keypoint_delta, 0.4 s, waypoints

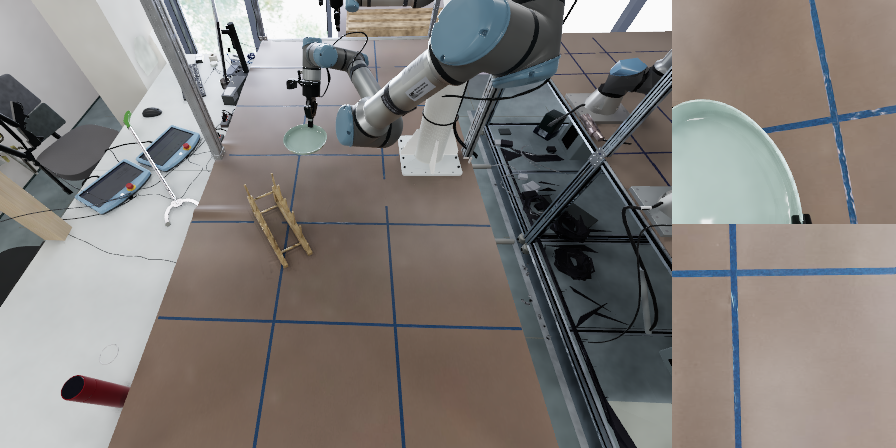R -14 821 1999, 6 100 3, 3 -4 100, 88. L -139 840 1126, -9 91 -41, 19 42 89, 3. Camera 1013, -3 82 58, 100 3 0

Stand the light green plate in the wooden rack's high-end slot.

L430375370494511561500525565
